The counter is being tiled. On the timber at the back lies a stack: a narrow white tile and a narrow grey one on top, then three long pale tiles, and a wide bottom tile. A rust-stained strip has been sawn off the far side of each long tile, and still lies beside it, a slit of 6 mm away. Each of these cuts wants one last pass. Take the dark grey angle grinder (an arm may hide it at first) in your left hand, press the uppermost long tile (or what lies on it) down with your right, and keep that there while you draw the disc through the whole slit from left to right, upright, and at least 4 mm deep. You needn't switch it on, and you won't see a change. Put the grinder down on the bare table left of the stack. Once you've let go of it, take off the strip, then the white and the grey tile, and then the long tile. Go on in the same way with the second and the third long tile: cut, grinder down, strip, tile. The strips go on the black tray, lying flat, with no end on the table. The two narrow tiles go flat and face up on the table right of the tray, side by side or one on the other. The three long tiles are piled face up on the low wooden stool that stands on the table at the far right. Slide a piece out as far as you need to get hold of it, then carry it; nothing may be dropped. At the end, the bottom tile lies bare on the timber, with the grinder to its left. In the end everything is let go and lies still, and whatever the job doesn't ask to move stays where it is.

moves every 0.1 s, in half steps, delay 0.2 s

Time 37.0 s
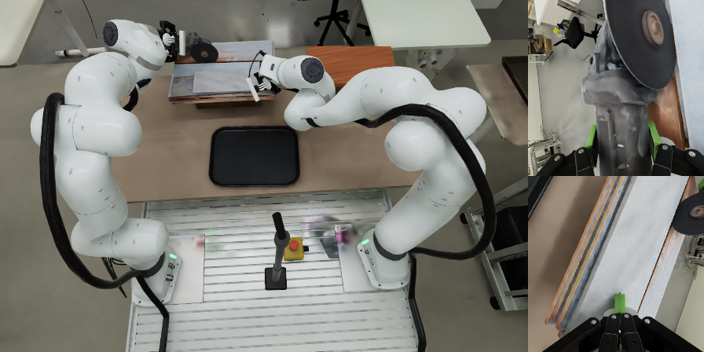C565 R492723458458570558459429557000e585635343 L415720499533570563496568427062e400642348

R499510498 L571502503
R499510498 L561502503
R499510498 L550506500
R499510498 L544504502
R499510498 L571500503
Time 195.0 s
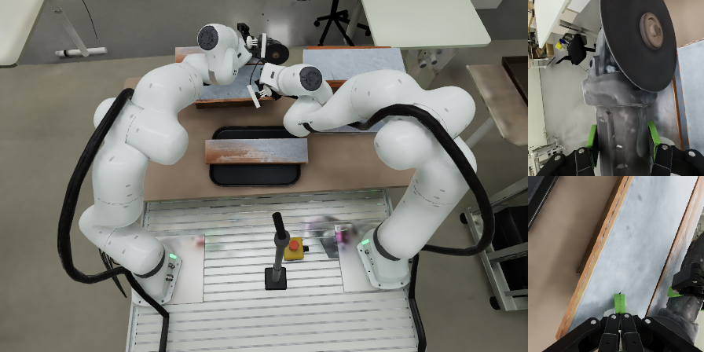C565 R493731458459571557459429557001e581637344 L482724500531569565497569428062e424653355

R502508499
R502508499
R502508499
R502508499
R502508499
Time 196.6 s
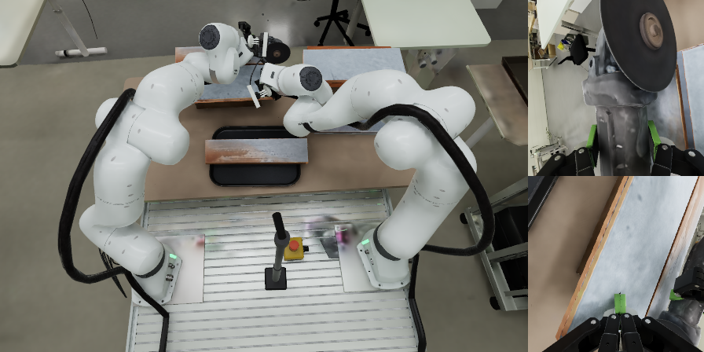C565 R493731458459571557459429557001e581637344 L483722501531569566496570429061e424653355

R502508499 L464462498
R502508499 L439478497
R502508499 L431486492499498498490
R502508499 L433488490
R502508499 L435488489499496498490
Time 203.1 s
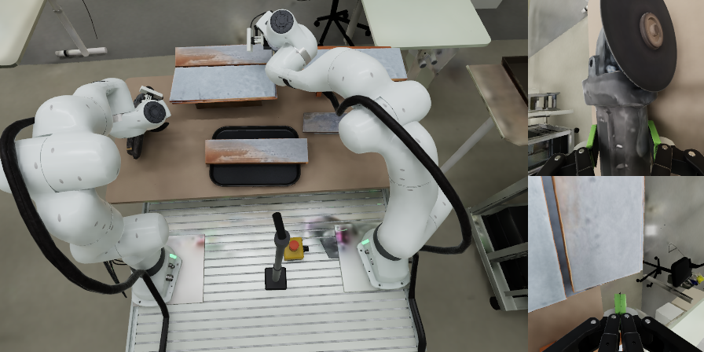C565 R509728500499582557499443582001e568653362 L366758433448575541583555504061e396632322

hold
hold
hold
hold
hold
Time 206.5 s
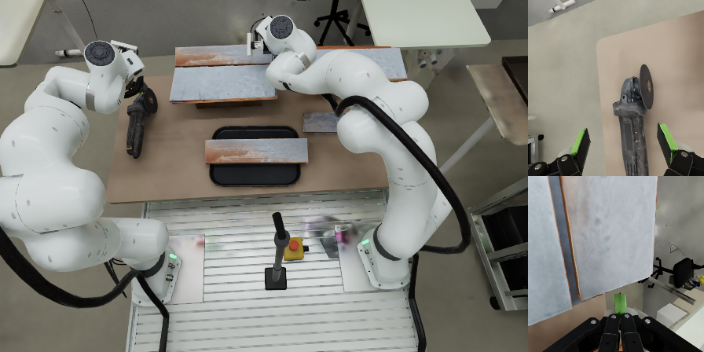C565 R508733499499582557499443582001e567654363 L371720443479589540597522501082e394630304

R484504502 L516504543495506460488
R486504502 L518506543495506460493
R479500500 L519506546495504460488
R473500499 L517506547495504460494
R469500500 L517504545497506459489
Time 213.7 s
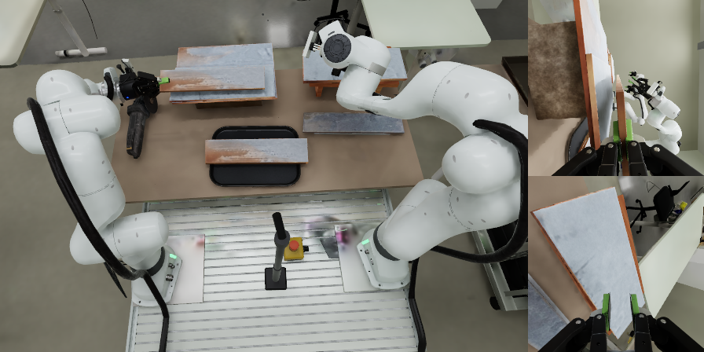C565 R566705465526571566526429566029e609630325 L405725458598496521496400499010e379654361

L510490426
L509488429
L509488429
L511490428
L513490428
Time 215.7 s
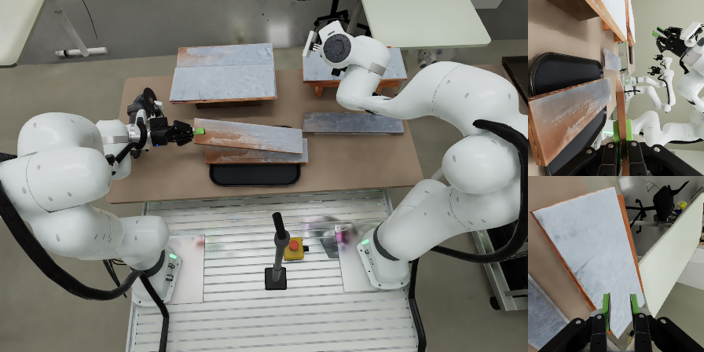C565 R566705465526571566526429566029e609630325 L443730402597517518518402500010e395630312

L508516500499500498491
L509522502
L509510504
L509500504
L507502502
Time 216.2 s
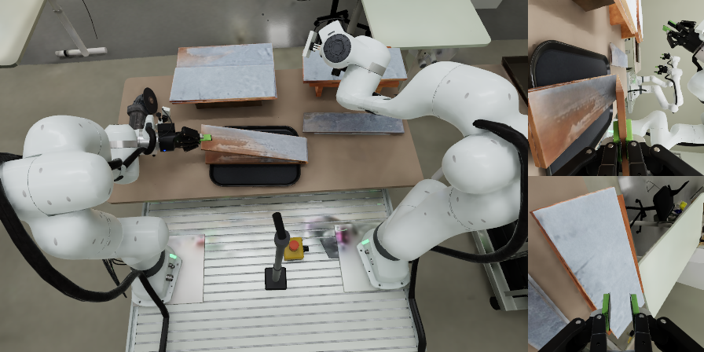C565 R566705465526571566526429566029e609630325 L447735400596520518521402501010e396630311

L507504502
L505500503
L505502503
L503504503
L503506503
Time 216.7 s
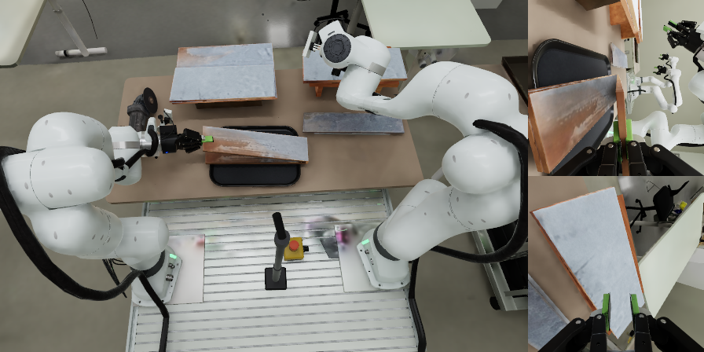C565 R566705465526571566526429566029e609630325 L448737400596519518519402501010e396630314

L503502503
L505498503
L505496503
L503496503
L503496503
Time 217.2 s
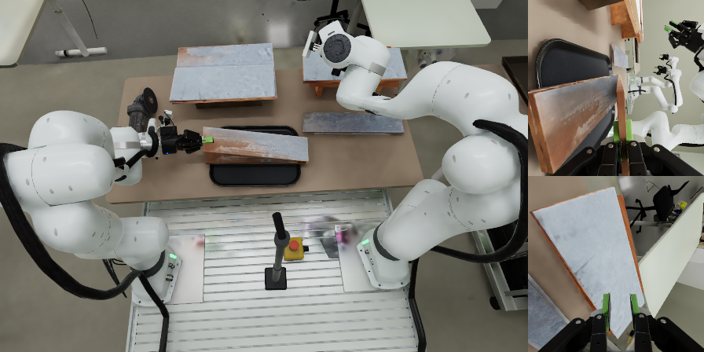C565 R566705465526571566526429566029e609630325 L448738400596519518519402501010e396630315

L501496504
L501496504
hold
hold
hold
hold
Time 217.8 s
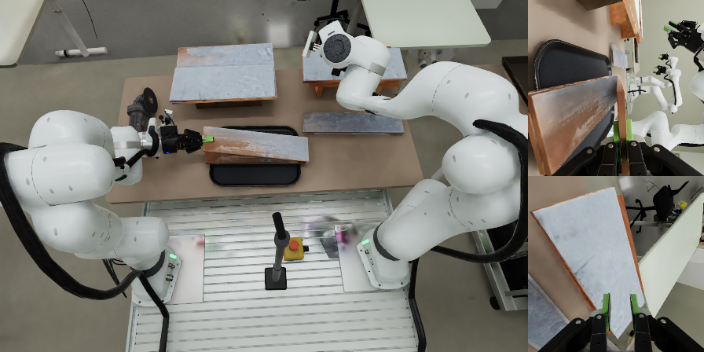C565 R566705465526571566526429566029e609630325 L448738400597519518519402501010e396630315

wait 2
L502498499501500504514
L502496499500500506505
L502504499499500513520
L501514496501500516512
L498538494499502527518
L495552495499500534509
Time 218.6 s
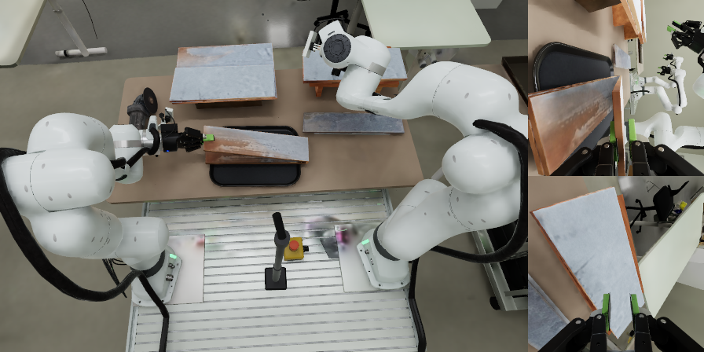C565 R566705465526571566526429566029e609630325 L448737401596522519522403501017e396630313

L493554498500500537510
L491546496500500537505
L489532497499502540507
L485522498499500542500
L481512497500500535505
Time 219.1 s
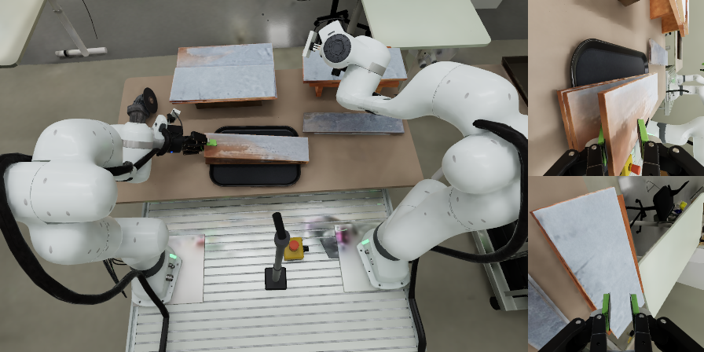C565 R566705465526571566526429566029e609630325 L447749400585550518551414501040e399630306

L476510496500500529500
L468506497502502520500
L463502500502500514500
R497502497501500498500 L458476497500500508500
R496502493 L453456497500500506500
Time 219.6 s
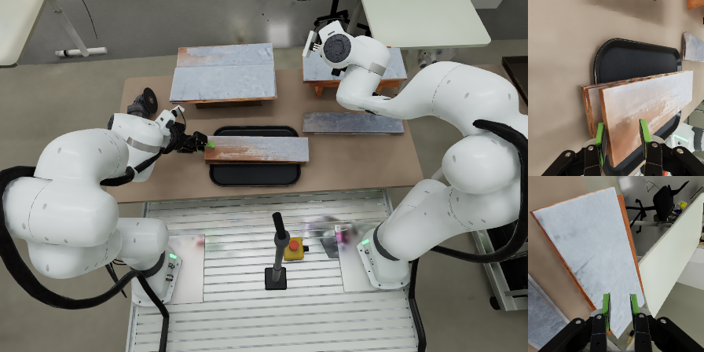C565 R566705465526571566526429566029e610630324 L443752400570570518571429501046e401631297

R491506482508502498500 L457440504500502506493
R489508474512502497500 L468440511500502506493
R488510472511500495500 L478450517497502505495
R487510468511502495500 L485456529497502505481
R484508465515502494500 L491458540496502507481
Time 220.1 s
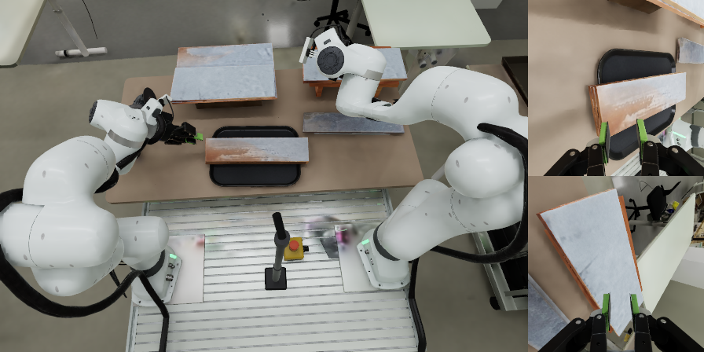C565 R564705462528567569525426562029e610630323 L435740402567572518573431501039e402632287

R480512458517502493500 L497456549496502509484
R479512456517502493500 L498460551496502509479
R479510456519502493500 L499464554496502507486
R480510460515500494500 L499474548496502507489
R476514459516500491500 L503488553498504507493
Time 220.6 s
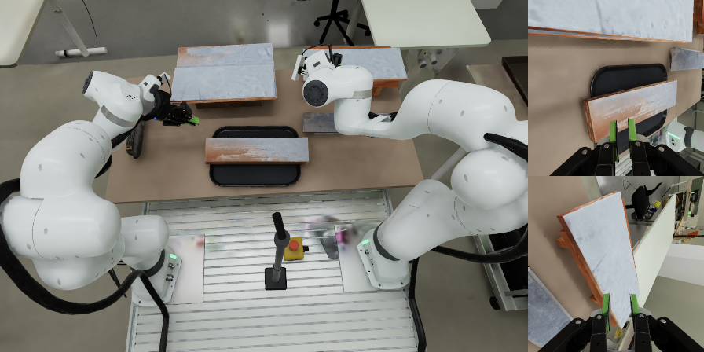C565 R558708452533554577521416550029e610629319 L435726413564575515576435502012e403631293

R469514457519502493500 L507498560498502507495
R458522447523502492500 L510500572496502507495
R449524460516502491500 L511506576498502507500
R443522477515502494500 L512510571498502507500
R435522483513502494500 L511514570498502507500
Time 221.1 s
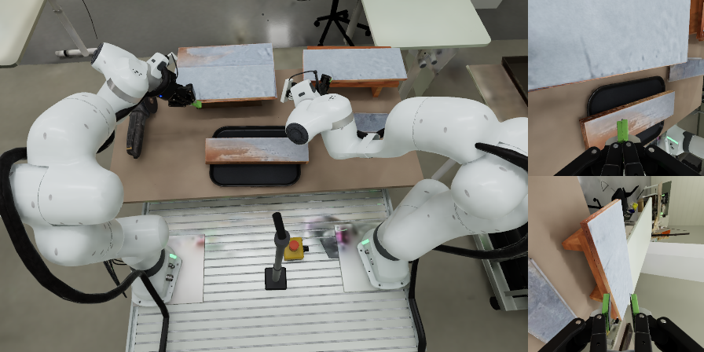C565 R550712440537538585514408535029e606629318 L438722428562578511578438502000e402630308

R435524483513502494500 L514512571498502509500
R435524483511502495500 L512510573498502509500
R435522485511502495500 L514510571498502507500
R435522485511502495500 L512512573498502507500
R437524483511504495500 L512512571498502507500
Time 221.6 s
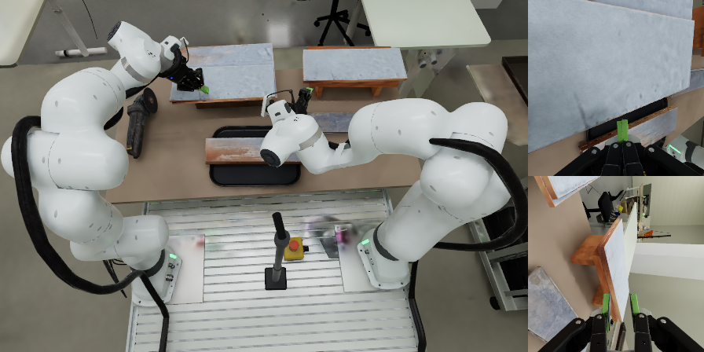C565 R534718435540526588510403524029e591631326 L443724446558581508581441503000e400633326

R435524483511504495500 L516510570498502507500
R435524483511502495500 L514510571498502507500
R435524483509502495500 L512512571498502507500
R437522484511502495500 L514510573500502506500
R434524486511502495500 L514510573500502506500
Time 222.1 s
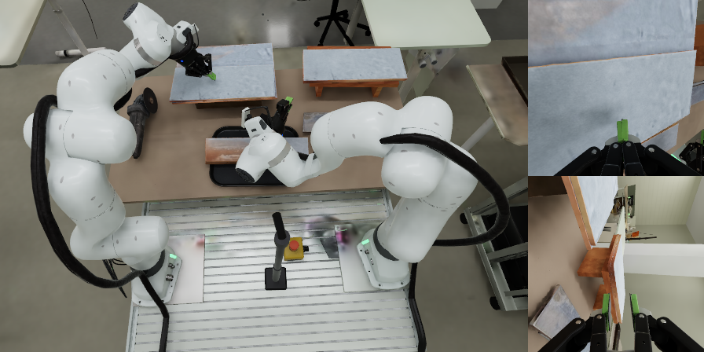C565 R517723430542514590506401513029e573637333 L448726463555583505583445503000e399640345

R433526484511502495500 L512510573498502507500
R435522485511502495500 L512510573498502507500
R432516488509502495500 L510508566498502507500
R429516493507502496500 L510508556500502506500
R431514497505502496500 L506506550499502504500
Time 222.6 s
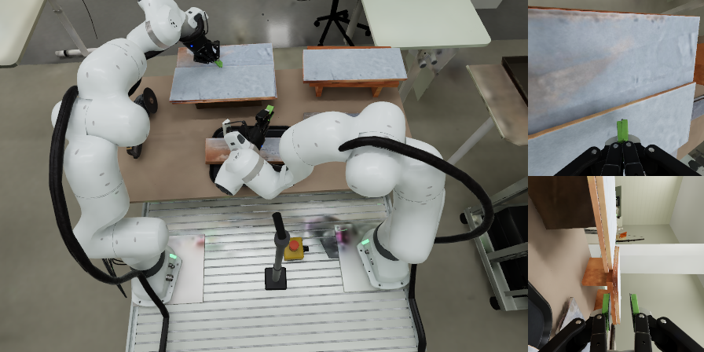C565 R502728426543505590502400504029e558646337 L453728479553585503585447503000e400651360

R432510501 L501506533
R430508501 L496506516
R428504504 L493502504
R428506504 L495502504
R428506504 L494504502
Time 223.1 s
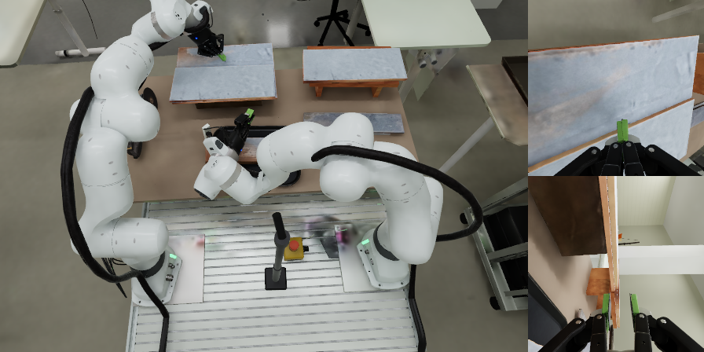C565 R482732425543500590500400500029e544659339 L455729488551586501586449503000e401662370

R433504505 L493504504
R457502504 L495502504
R468504503
R468502503
R463502500
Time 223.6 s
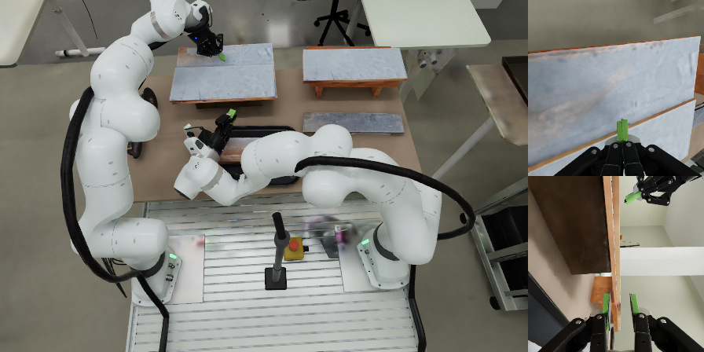C565 R467733426543500590500400500029e536671339 L455729489550586501586450503000e401661370

R471504500
R480502502
R482502503
R484502501
R483502499
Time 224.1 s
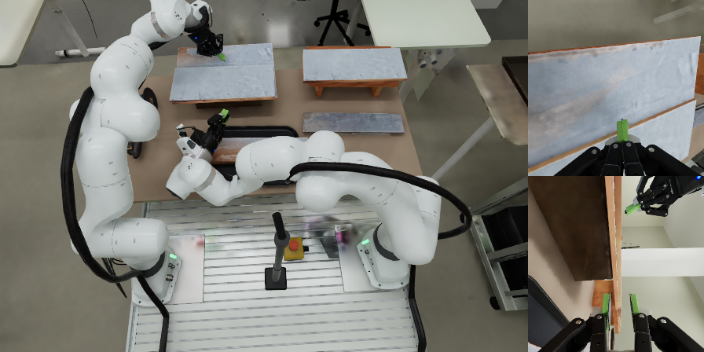C565 R460733427543500590500400500029e532677339 L455729489550586501586450503000e401661370

R489500499
R490500501
R490502501
R489502499
R494502500
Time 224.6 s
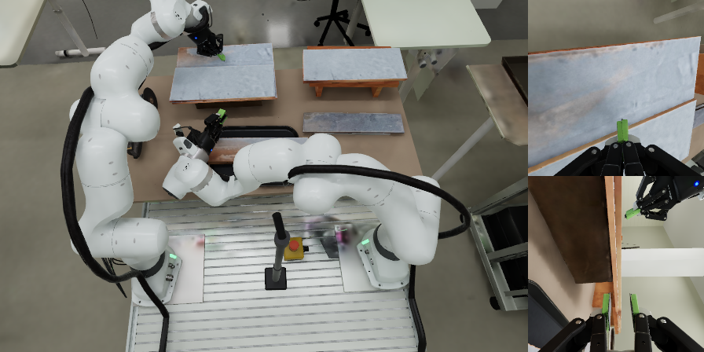C565 R458733427544500590500400500029e531680339 L455729489550586501586450503000e401661370

hold
hold
hold
hold
hold
hold
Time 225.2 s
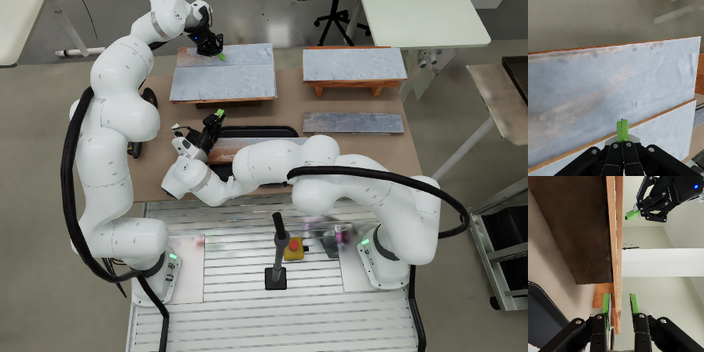C565 R457733427544500590500400500029e530681339 L455729489550586501586450503000e401661370

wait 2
L502502499
L502504499
L501516498
L501526498
L503524495
L504516493
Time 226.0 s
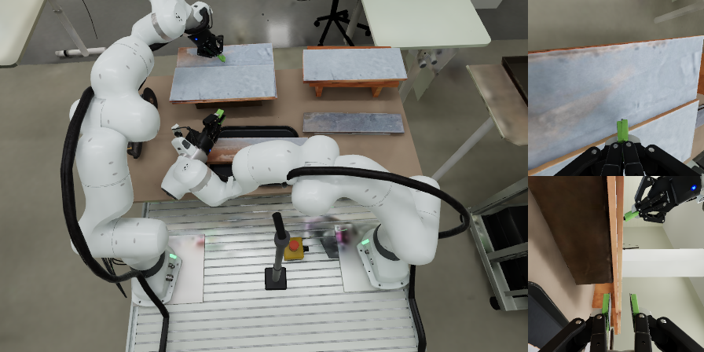C565 R456733427543500590499400500029e530682338 L454731488550587501587450503000e401661369

L504504486
L502500485
L502500485
L502502485
L503504481
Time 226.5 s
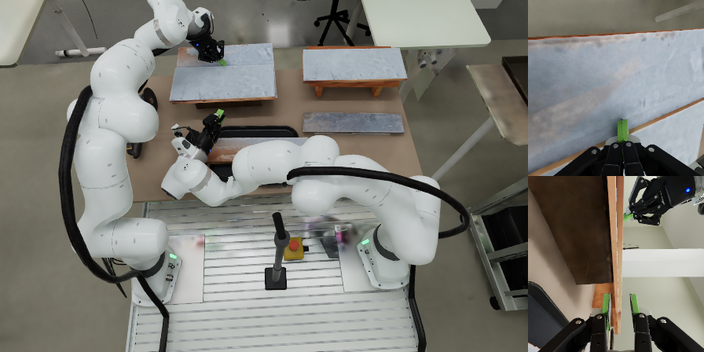C565 R456733427543500590499400500029e530682338 L455734486550587502587450503000e401659368

L503506474
L503504472
L502504470
L501502468
L504502470
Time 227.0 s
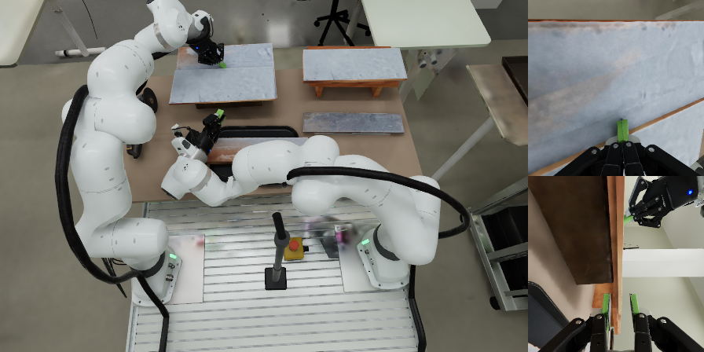C565 R456733427543500590500400500029e530682338 L455734483550587503587450503000e401656365

L503502481
L503502482
L503502482
L504502478
L504502476
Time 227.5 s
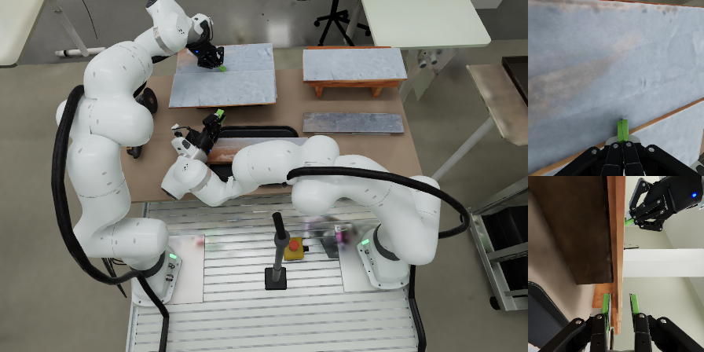C565 R456733427543500590500400500029e530682338 L455735479550587502587450503000e401652361

L502502479
L501502483
L502502487
L503502489
L504502491
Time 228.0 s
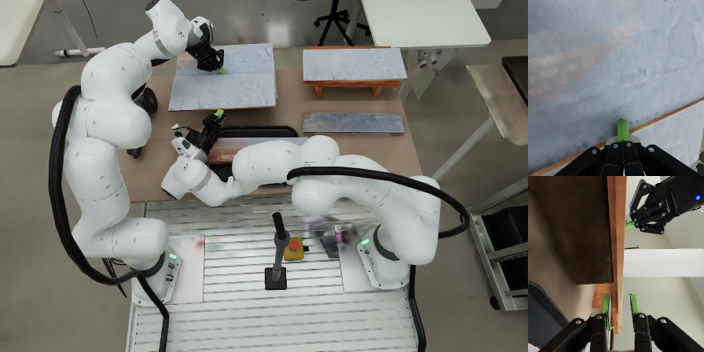C565 R456733427543500590500400500029e530682338 L455735475550587502587450503000e401650358

L504502491
L502502493
L502502493
L502502493
L502502493
L503502495
L503502495
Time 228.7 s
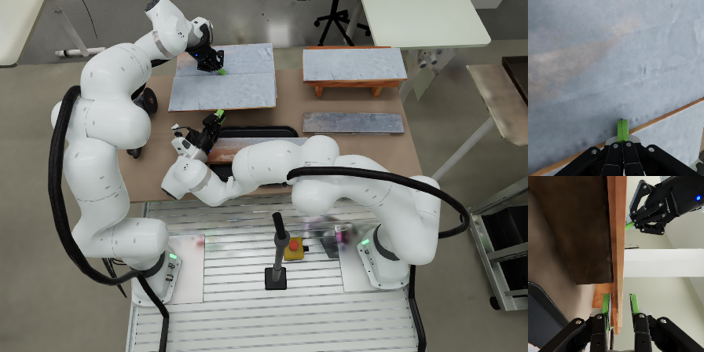C565 R456733427543500590500400500029e530682338 L455735474550586502586450503000e401649358

L501502496
L501502496
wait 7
R500500506 L501498498
R499500513 L502496499
R499500527 L500476506
R498502536 L499456513
R497500540 L487440512501498504514
R496500538 L475444507504498505505
R497498526500500500472 L460456491508500506512
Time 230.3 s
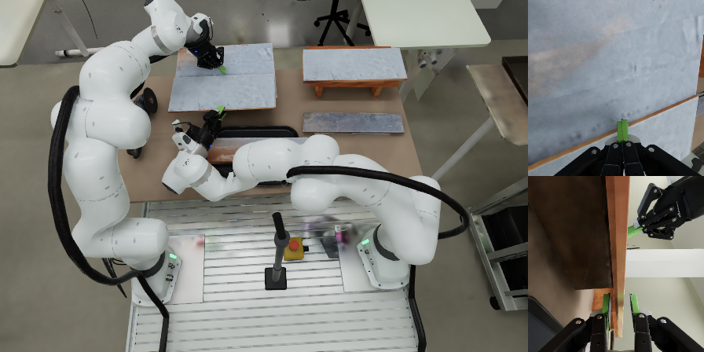C565 R457734431544500590500400500029e530683340 L456731474551586501586449503000e401649358

R497500519500500500472 L450466477508502506500
R498500507500498500474 L441472467509502508519
R499500502500498500483 L441472469510502507511
R501502502500500500491 L444472470511502509525
R501502502500500500492 L442472471511502509517
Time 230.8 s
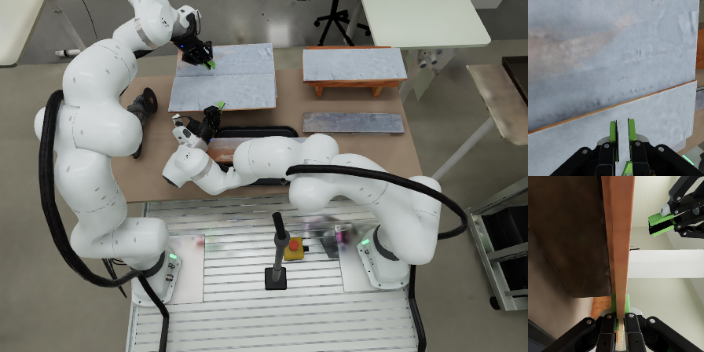C565 R456733437544500590500400500010e530686342 L446720469546589504589454499017e400643349

R501502502501500502491 L444470470510502507515
R502494499 L444470470510502507523
R502486499 L442472471510502507516
R504478499 L444470470510502507514
R516466498 L442470471510502507521
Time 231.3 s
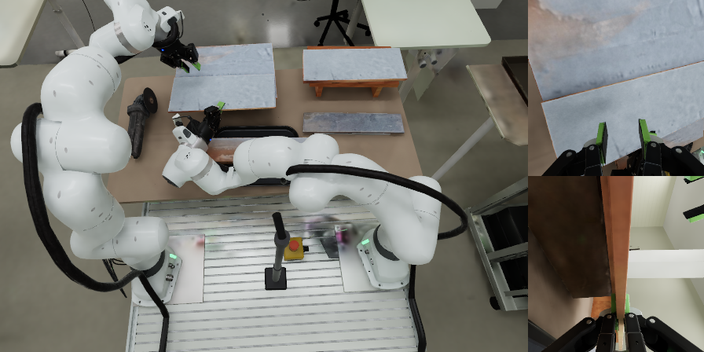C565 R456733437543500590500400500010e530685342 L430712459540591510592461492049e399635333

R529458498 L444470470511502509515
R537456500 L444470470511502509513
R552462502 L449472473510502507517
R566470504 L450474477510502506513
R576476505 L454476478508502506511
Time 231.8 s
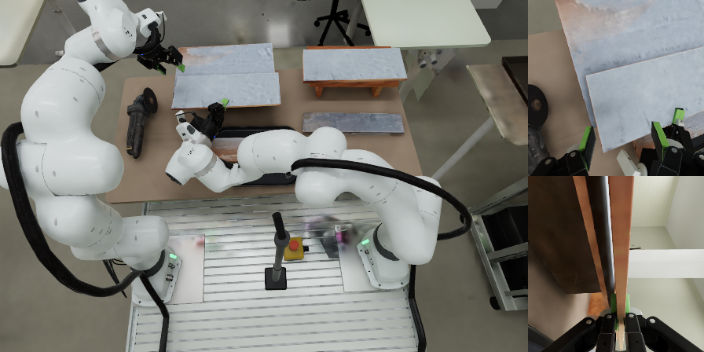C565 R461729437543502590501400502010e534676342 L416705450533593516594468487075e399631320

R574472506 L470482490505500505500
R570470505 L487490499
R571472503 L496496507
R572474511 L494496508
R569472518501500498491 L494492508
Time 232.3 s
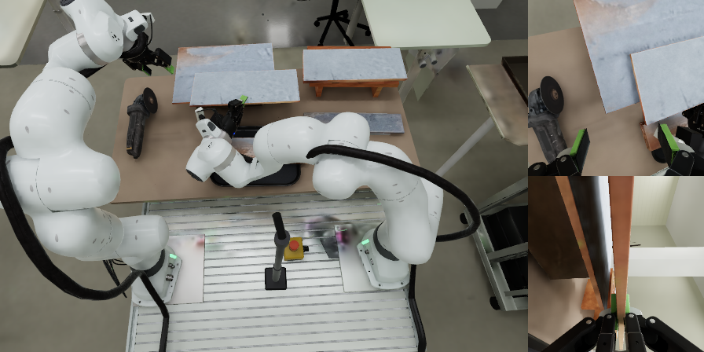C565 R480726439544502590501400502010e544661342 L409702445531593519595472485087e399630313

R566470521 L496492507
R564468521500498500491 L496492507
R567468523 L496494507
R565470525500500500491 L496494507
R566468527501500498491 L497496505
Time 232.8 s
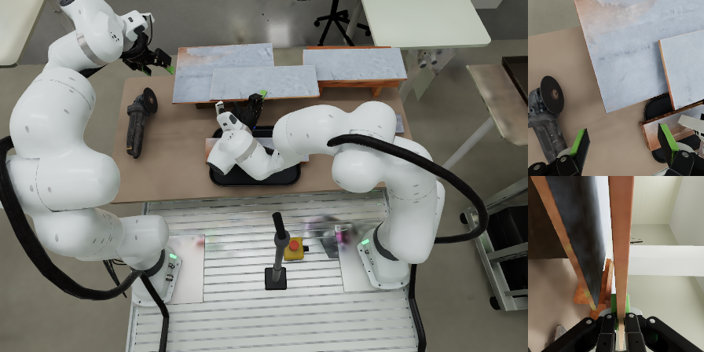C565 R496725443544504590500400504010e554651342 L409702445531593519595472485087e399630313

R563470524499500498491 L499498504
R565468523
R567468525499500498491
R563470526
R563470526500498500491
